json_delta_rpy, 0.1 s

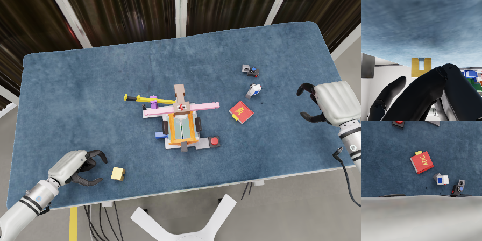R 370 -361 177, 31 47 -83, 92 9 39, 46, tips -20 92 116, -35 129 136, -30 86 77, -42 86 60, -61 81 54. L 290 233 40, -25 -83 -50, 96 -29 0, 46, tips 12 89 118, 34 127 143, 31 83 84, 45 84 67, 61 81 58. Camera 147 10 760, 35 -5 -93, -14 -99 0

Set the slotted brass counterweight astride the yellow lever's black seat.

{"right": {"grip": 0.51}, "left": {"position": {"x": -2.0, "y": -6.6, "z": -3.5}, "rotation": {"roll": -0.1, "pitch": 0.1, "yaw": 0.0}, "grip": 0.51}}
